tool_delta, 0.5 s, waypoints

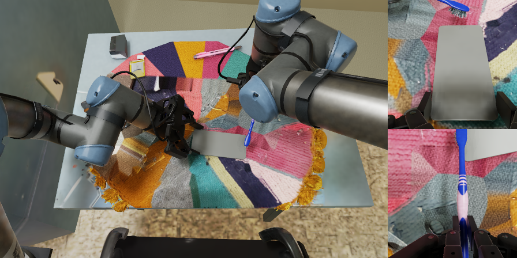R 144 691 425, 2 100 -6, -94 4 33, 12. L -23 755 336, 70 71 -10, -13 0 -99, 75. Camera 765, -4 90 44, 100 5 0

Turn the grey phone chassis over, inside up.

R461555507519513391488 L500500500500500500489
